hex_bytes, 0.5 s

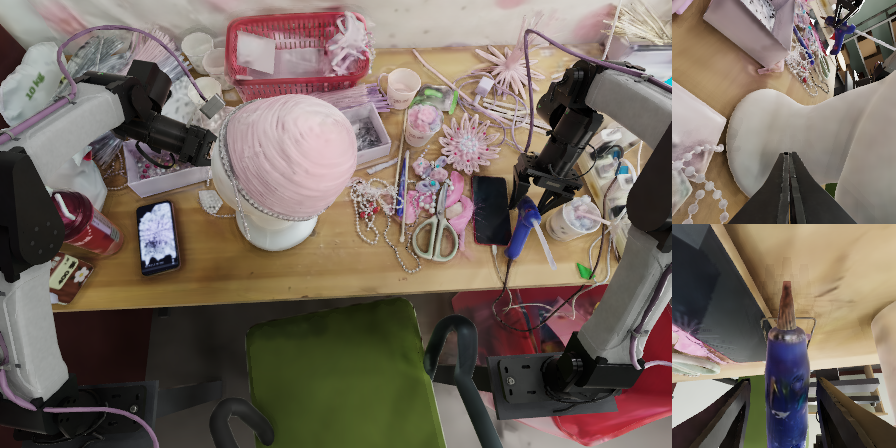R 375 668 280, -19 83 -52, 95 2 -31, 45. L -180 628 357, 88 45 -15, 30 -77 -56, 0. Camera 727, 2 94 34, 100 -2 0

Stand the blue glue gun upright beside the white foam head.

7FB7FE8028037F17F9E3B800800800800800800FFF
